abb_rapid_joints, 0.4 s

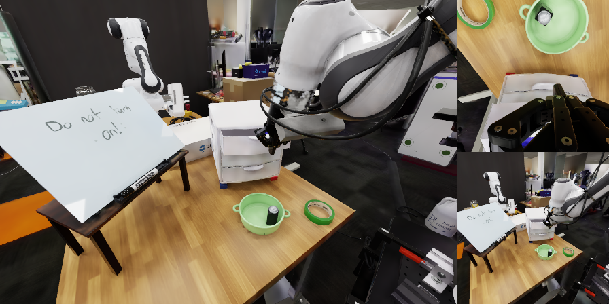R joints -13 -8 21 -144 -19 150 53, 512 40 273, 27 -18 -95, 53 85 -1, 0. Camera 272 450 532, 62 -60 -50, -70 -71 -2
MoveAbsJ [-13.2,-8.0,20.5,-144.3,-18.7,149.9,52.8], vmax, fine, tool0;
g_MoveTo 0.1;

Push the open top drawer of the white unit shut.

MoveAbsJ [-14.1,-5.5,21.4,-142.4,-22.6,150.5,57.6], vmax, fine, tool0;
g_MoveTo 0.4;
